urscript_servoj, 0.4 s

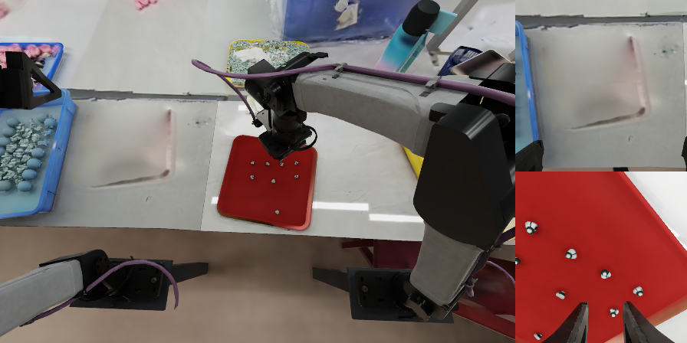R joints 40 122 93 -63 0 4, 301 -51 65, -3 -2 -100, 60 -80 0, 23. L joints 13 73 89 -78 5 12, 273 361 315, 47 3 -88, 1 -100 -2, 90. Camera 54 -5 577, 36 3 -93, 3 -100 -1
servoj([0.7059, 2.1342, 1.6279, -1.0958, -0.0034, 0.0613]) # right
rq_move(189) # right
servoj([0.2338, 1.2817, 1.5568, -1.3595, 0.0876, 0.2128]) # left
rq_move(0) # left

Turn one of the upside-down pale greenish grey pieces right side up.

servoj([0.7244, 2.2627, 1.8375, -1.3749, -0.0935, 0.3764]) # right
rq_move(174) # right
